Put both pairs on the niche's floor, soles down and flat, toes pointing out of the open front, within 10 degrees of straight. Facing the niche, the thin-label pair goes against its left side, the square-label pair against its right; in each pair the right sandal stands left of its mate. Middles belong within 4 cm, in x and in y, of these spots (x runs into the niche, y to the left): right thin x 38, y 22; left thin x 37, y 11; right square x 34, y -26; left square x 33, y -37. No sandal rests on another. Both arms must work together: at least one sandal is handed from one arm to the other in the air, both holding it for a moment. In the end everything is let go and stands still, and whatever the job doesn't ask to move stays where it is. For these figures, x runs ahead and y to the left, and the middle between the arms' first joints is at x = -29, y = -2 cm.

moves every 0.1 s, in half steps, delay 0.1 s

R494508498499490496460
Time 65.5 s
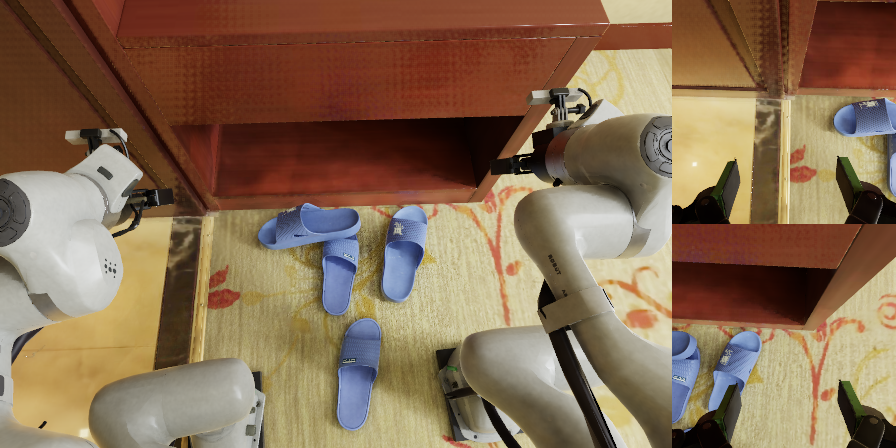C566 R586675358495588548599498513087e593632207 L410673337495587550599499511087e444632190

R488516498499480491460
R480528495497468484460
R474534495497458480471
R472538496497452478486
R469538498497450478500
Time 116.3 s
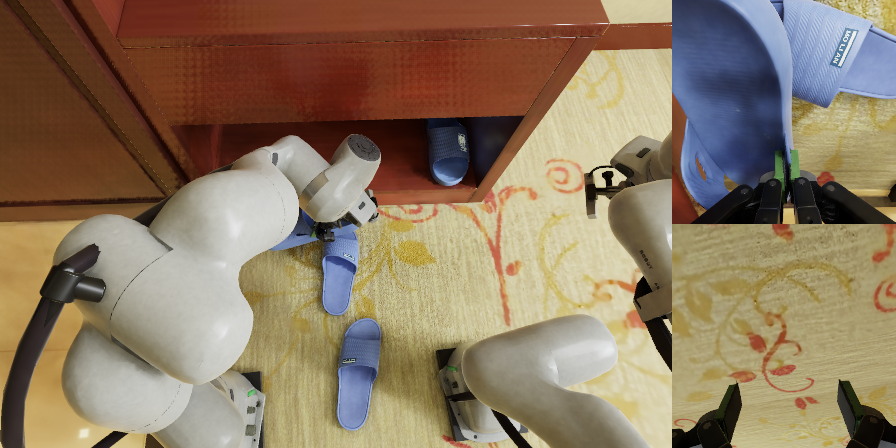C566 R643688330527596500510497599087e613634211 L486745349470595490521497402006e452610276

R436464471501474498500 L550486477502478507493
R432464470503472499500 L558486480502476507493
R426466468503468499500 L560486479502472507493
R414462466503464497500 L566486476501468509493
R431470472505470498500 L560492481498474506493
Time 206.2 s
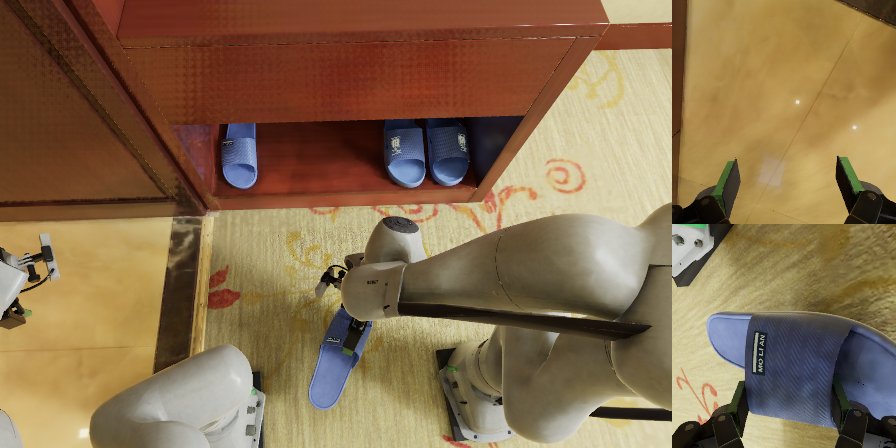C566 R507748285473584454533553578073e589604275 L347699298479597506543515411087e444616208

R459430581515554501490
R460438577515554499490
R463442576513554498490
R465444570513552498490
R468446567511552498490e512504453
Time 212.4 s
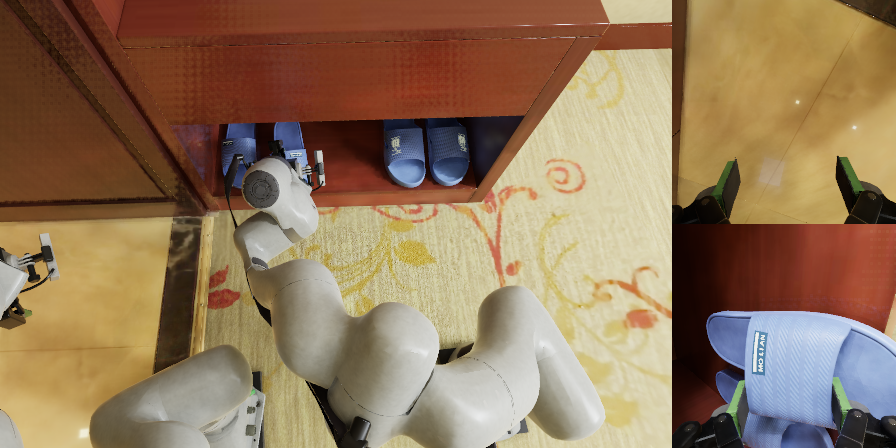C566 R464737397500578563511562423072e513649259 L347699298479597506543515411087e444616208

R440476562506506519490
R443472554505504517490
R446464540505502515490
R447458530505500515490
R446458521507498515490
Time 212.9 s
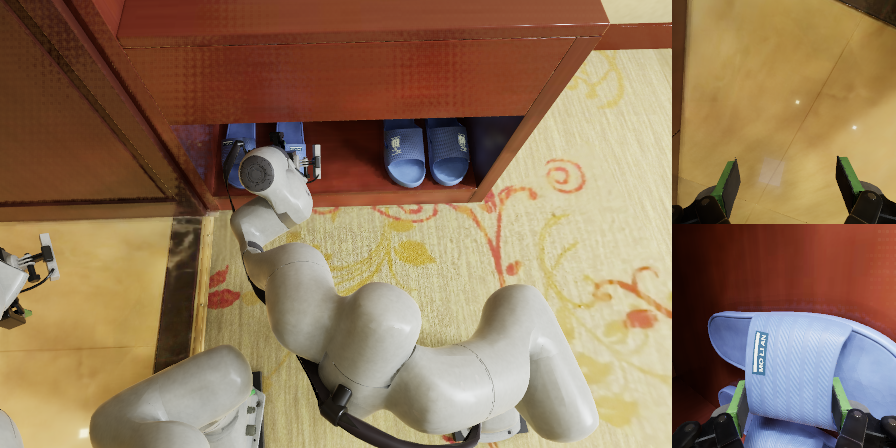C566 R463742405502579561505561421072e510654267 L347699298479597506543515411087e444616208

R447460518508496513490
R450462516506496513490
R451466519506496513490
R450470521504496512490
R450472521504496512490
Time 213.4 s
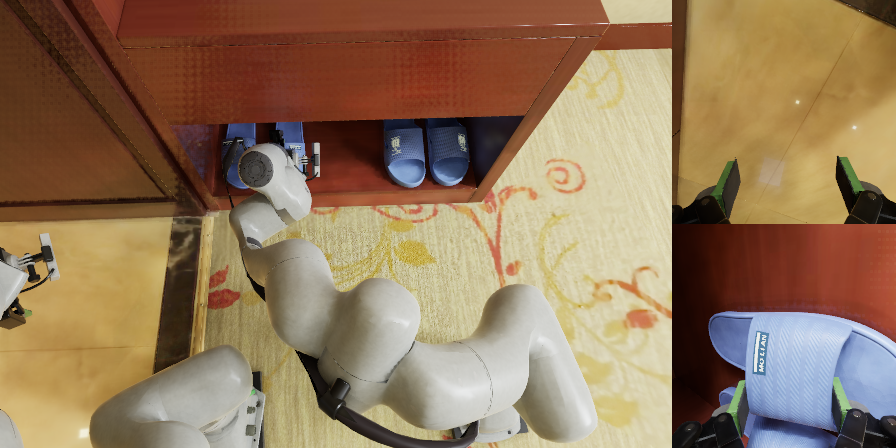C566 R463742406502580560504560420072e510655269 L347699298479597506543515411087e444616208

R451474519504496512490
R452476517504494512490
R452478515505494510490
R455480514505494510490e494518504
R455482514503494510490
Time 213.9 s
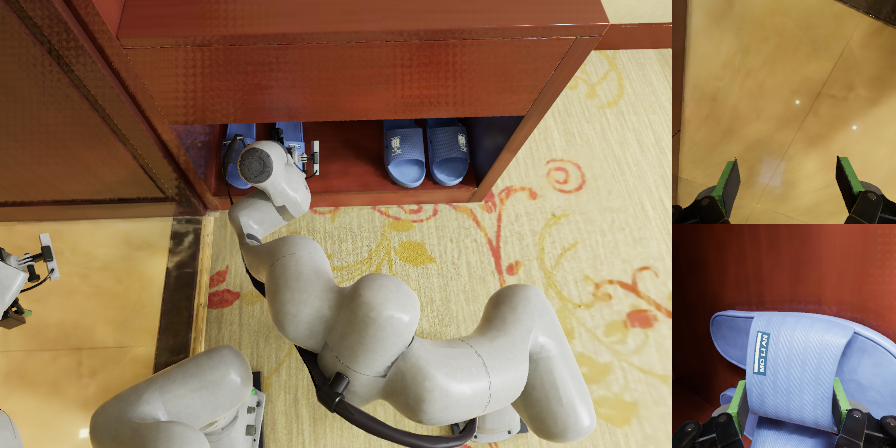C566 R462743408502580560503560420072e510655271 L347699298479597506543515411087e444616208

R456482512503494510490
R458482511503494510490
R458482511504494508490
R460482511504494508490
R461482510504494508490
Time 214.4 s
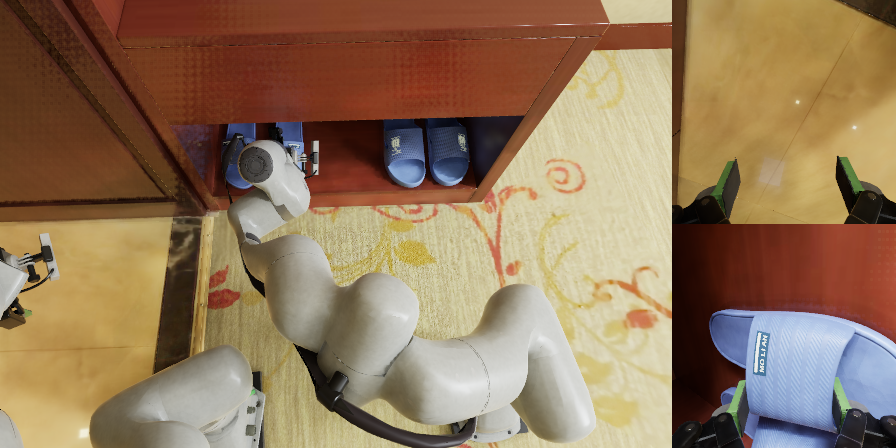C566 R461743408501580560502559420072e509655271 L347699298479597506543515411087e444616208

R461482510504494508490
R461482510504494508490
R461482510504494508490
R461482510504494508490
R461482510504494508490
R461482510504494508490
R461482510504494508490
R461482510504494508490
R500500500500500500490
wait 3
R500482500
R500464500
R496458501
R489452500503498503490
R477448500507494505490
R466444501511492506490
R457442502514490509490
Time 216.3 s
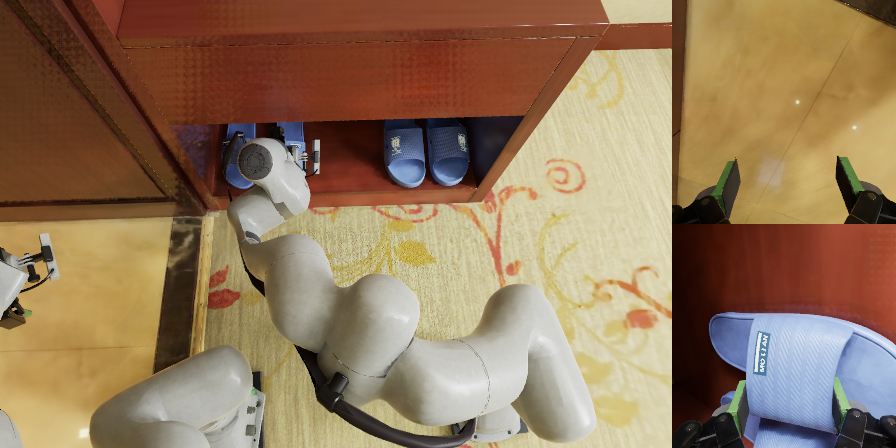C566 R463742408503581558502558419071e509655270 L347699298479597506543515411087e444616208

R449440501516486510490
R450448504516488510490
R452456509513488511490
R457458508511490510490
R458462511509490510490
R458466511509490512490
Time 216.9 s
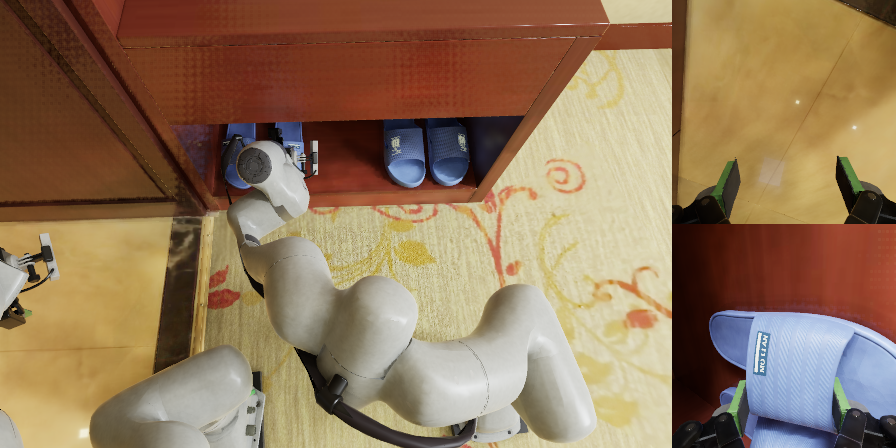C566 R462743408502580560503560420071e509656270 L347699298479597506543515411087e444616208

R458470511509490512490
R458474511507490511490
R457478513507492511490
R457480513507492511490
R457482513505492510490
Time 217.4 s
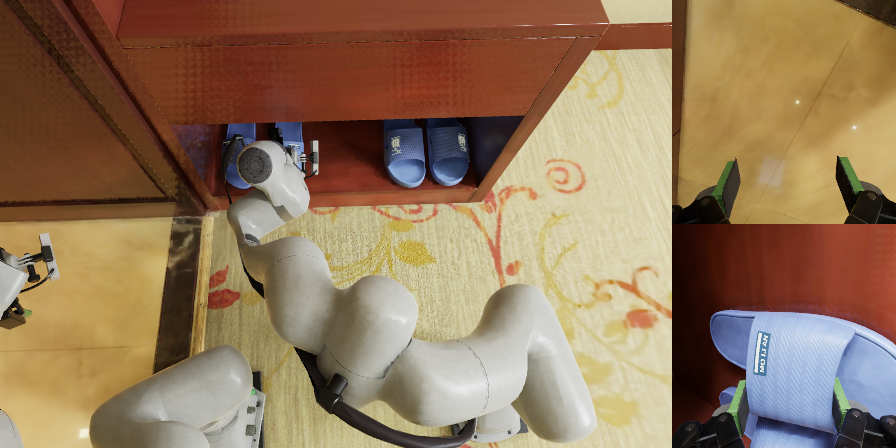C566 R462743408502580560504560420071e509656270 L347699298479597506543515411087e444616208

R457482513505492510490
R457482513505492510490
R457482513505492510490
R457482513505492510490
R457482513505492510490
R457482513505492510490
R457482513505492510490
R457482513505492510490
R457482513505492510490
R459482513505492510490
R459482513505492510490
R459482513505492510490
R459482513505492510490
R500500500500500500490
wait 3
R500486500
R500472500
R495470502501498503490
R489468502
R483466505502496505490
R480468503502496505490
R475472504502496505490
R475472504502496505490
R475472504502496505490
R475472504502496505490
R475472504502496505490
R475472504502496505490
R476472502502496505490
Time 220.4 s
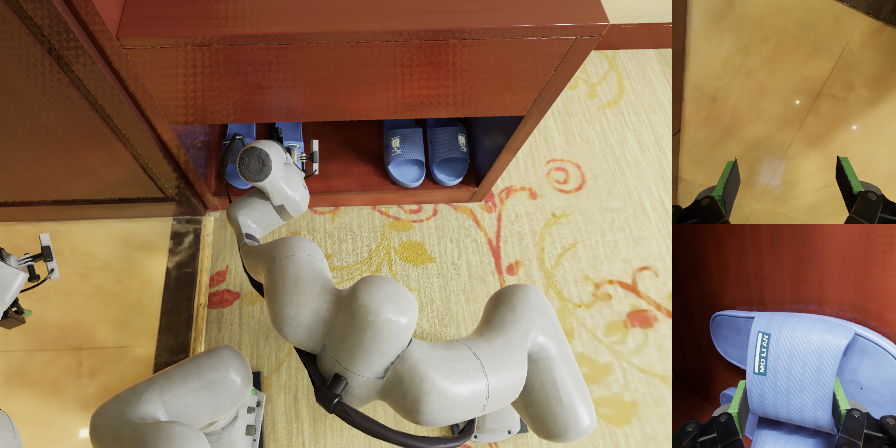C566 R461742408502581559503559419071e509656270 L347699298479597506543515411087e444616208

R478474503505494504490
R485476505506496502490
R496480505506498502490
R502486505
R503492503
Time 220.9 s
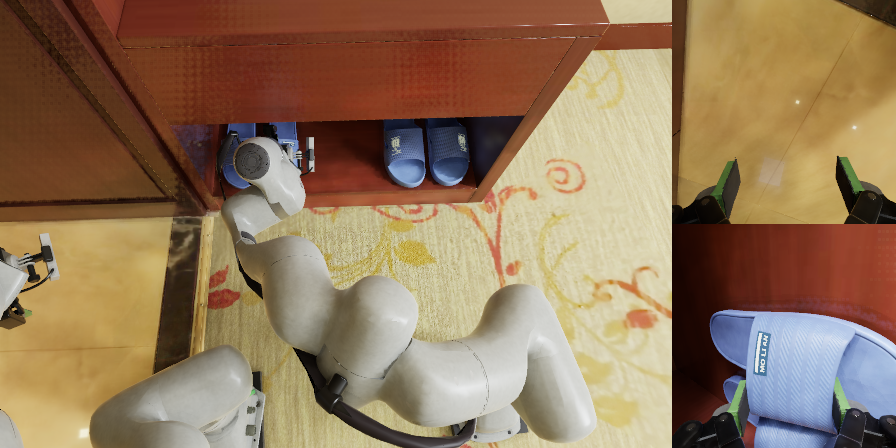C566 R458740408499580559504559420071e509656270 L347699298479597506543515411087e444616208

R504496501
R504500499
R507502498
R507502498
R505502498
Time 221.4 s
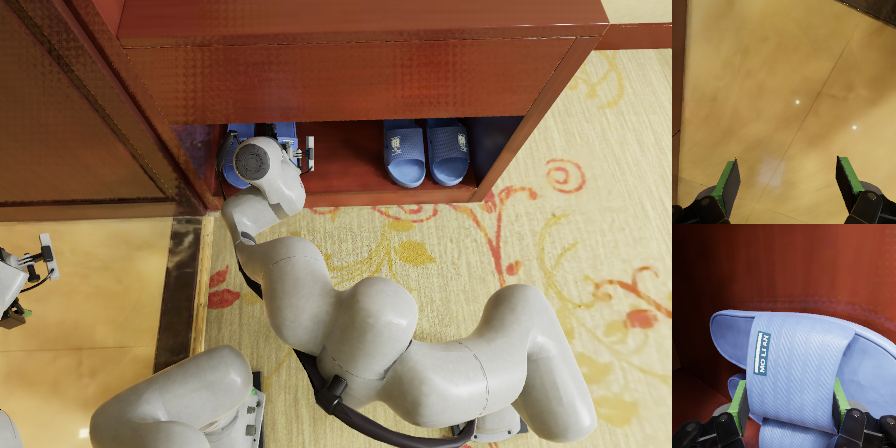C566 R458739409498579561504561421071e509656270 L347699298479597506543515411087e444616208

R503500497
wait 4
R495500502
R490502505501498503490
R487502506
R487506506501496504490
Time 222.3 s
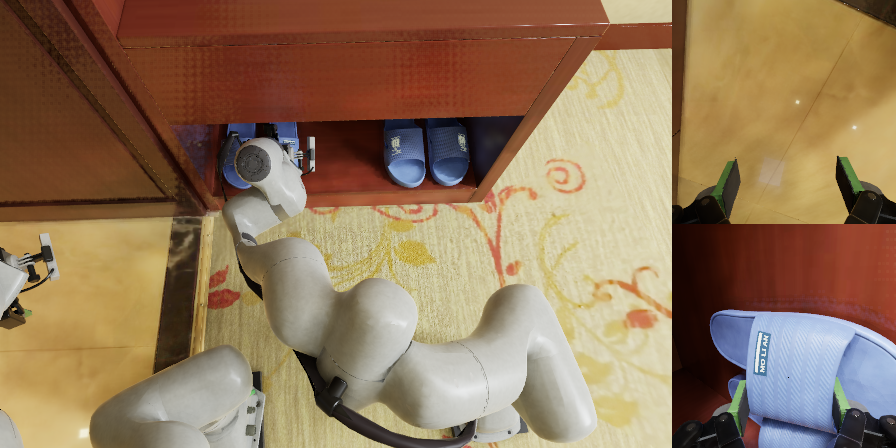C566 R458739409498579561504561421071e509656269 L347699298479597506543515411087e444616208

R487512506
R488518504
R492520506
R494516506
R493514508
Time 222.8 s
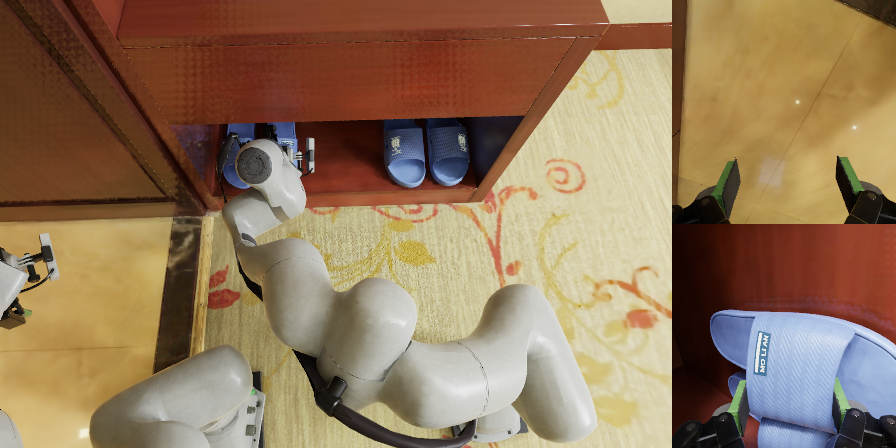C566 R458740408497579562503562421071e509656270 L347699298479597506543515411087e444616208

R493510508
R493510508
R493510508
R493510508
R493508508
R492504506
R490500503
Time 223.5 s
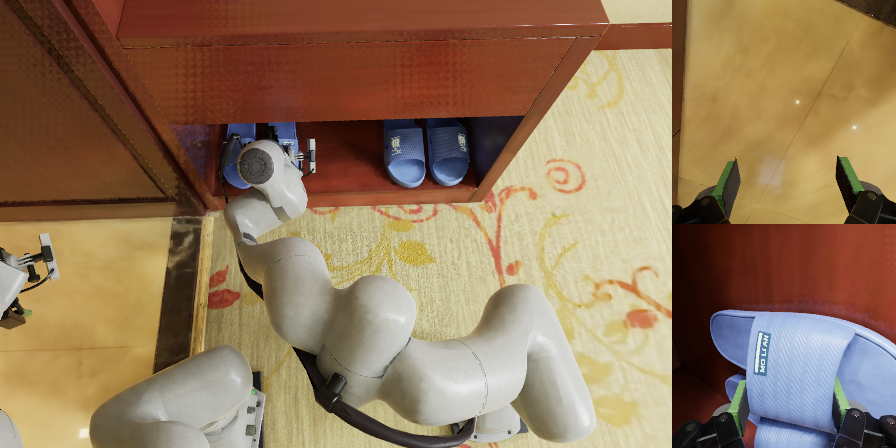C566 R458741409497579562504562421071e509657271 L347699298479597506543515411087e444616208

R491498501
R494498500
hold
hold
hold
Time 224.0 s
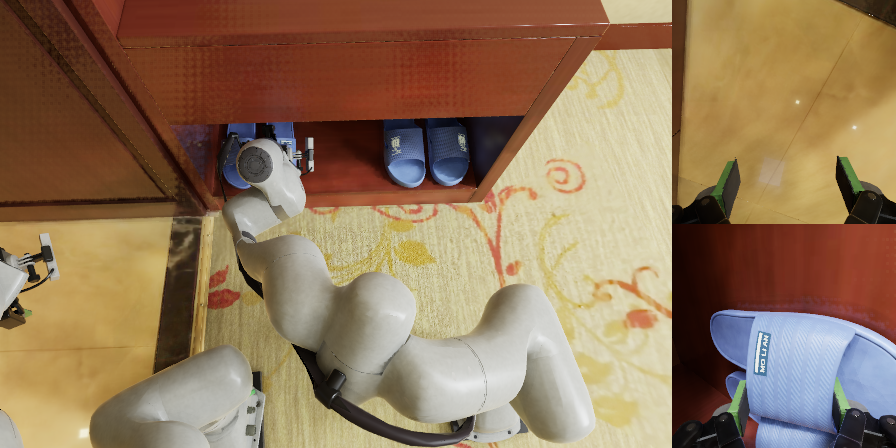C566 R456741410496579561504562421071e509657271 L347699298479597506543515411087e444616208

hold
R503500499500500500517
R503500499500500500517
R503500499500500500517
R503500499500500500511
hold
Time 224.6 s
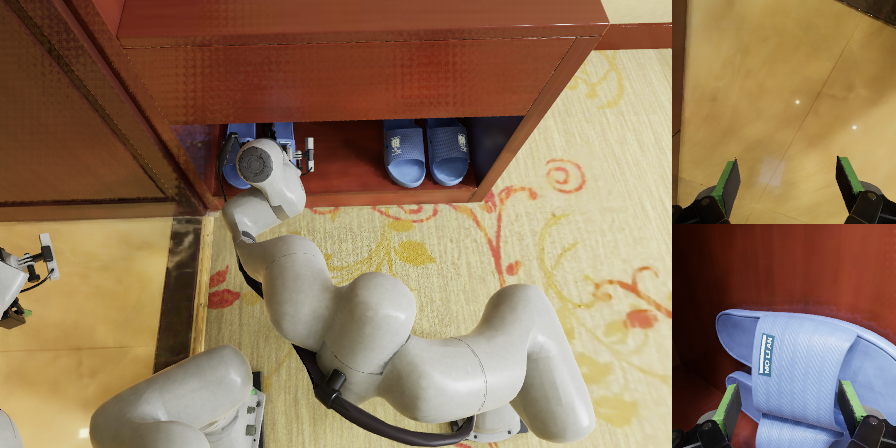C566 R456741410496579561504562421087e509657271 L347699298479597506543515411087e444616208

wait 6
R503488499503502499500
R503476497
R503468492506502500500
R503466486506500500500
R505464468
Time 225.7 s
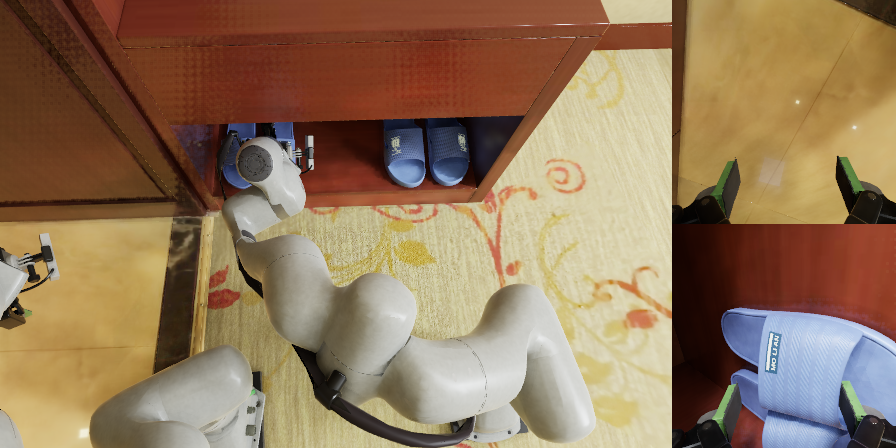C566 R456739410495578563504563422087e509656270 L347699298479597506543515411087e444616208

R508462454
R509460431
R510458410
R513466409
R517472409497506501500
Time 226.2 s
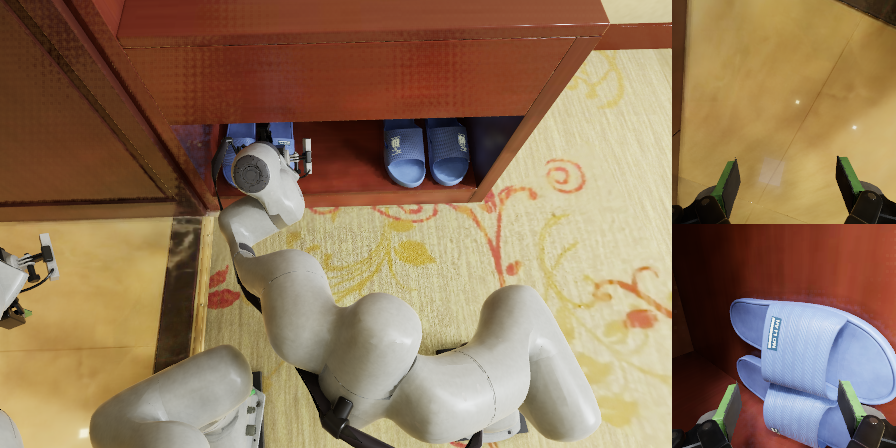C566 R455732403494576565506565425087e510654262 L347699298479597506543515411087e444616208

R521480416496508501500
R523486428496508501500
R521490440496508499500
R520492448496506499500
R520494456494506498500
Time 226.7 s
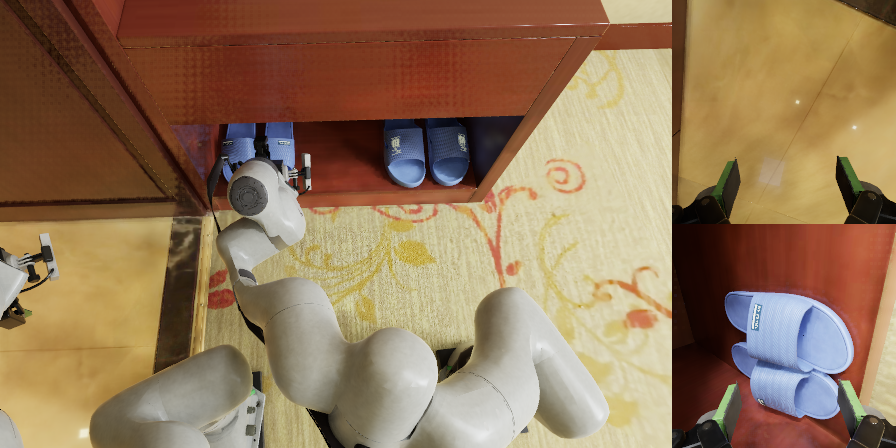C566 R455728390494575566506566425087e514651251 L347699298479597506543515411087e444616208

R520496462494506498500
R518496466494508500500e514490473
R518498466494508500500e514490473
R516498465496508501500
R514498465496506501500
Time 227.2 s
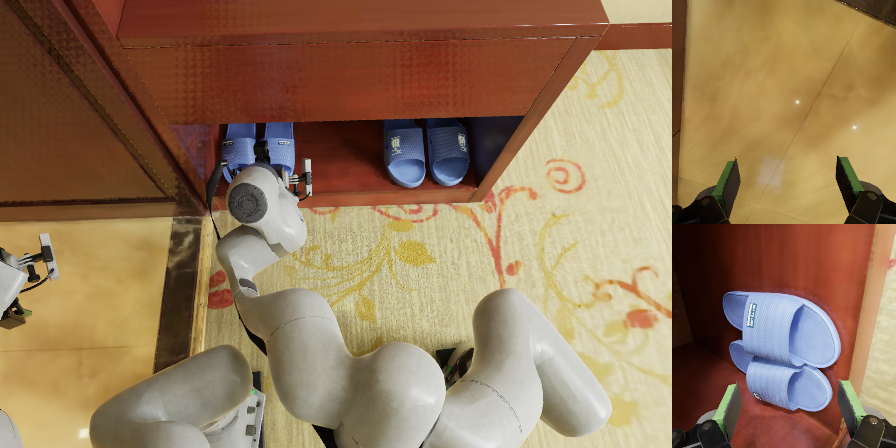C566 R456726386494575565506566425087e515650247 L347699298479597506543515411087e444616208

R514502471496506501500
R514504477496506501500
R515506482496508501500
R513506486496508501500
R513504486496508501500
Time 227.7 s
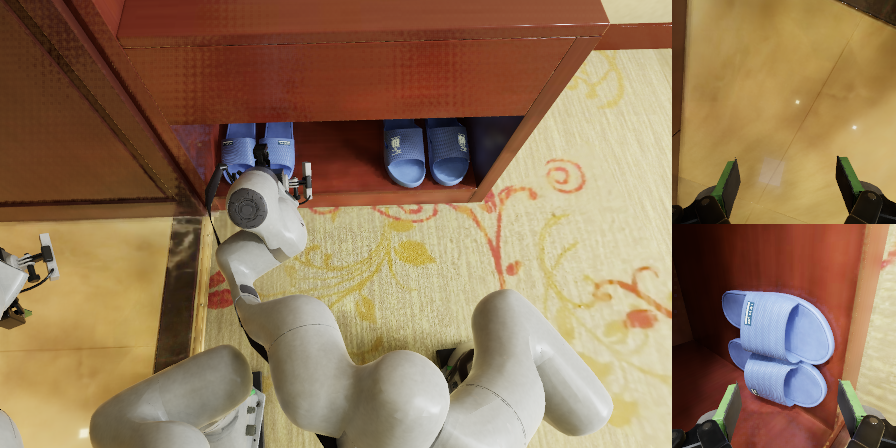C566 R456726384494575566506566425087e516649244 L347699298479597506543515411087e444616208

R513504486496506501500
R511504487496506499500
R508502490
R504502495
hold
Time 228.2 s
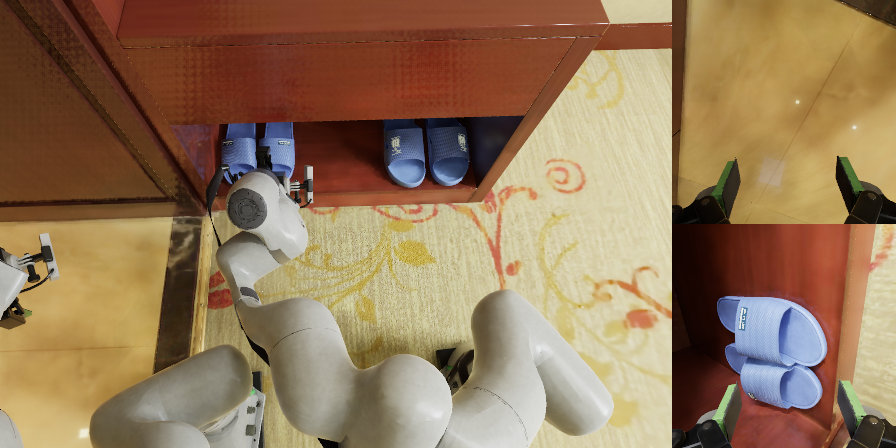C566 R458726382496577564503564423087e517649243 L347699298479597506543515411087e444616208

hold
hold
hold
hold
hold
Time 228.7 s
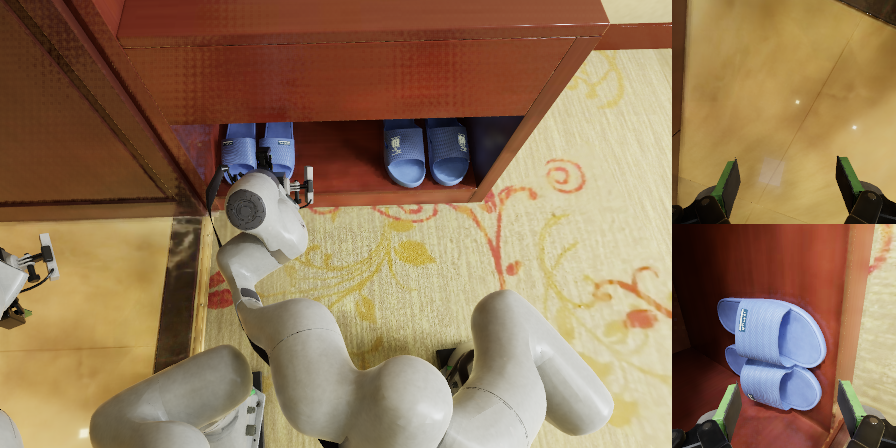C566 R458726382497577564504564423087e517649243 L347699298479597506543515411087e444616208

hold
hold
hold
hold
hold
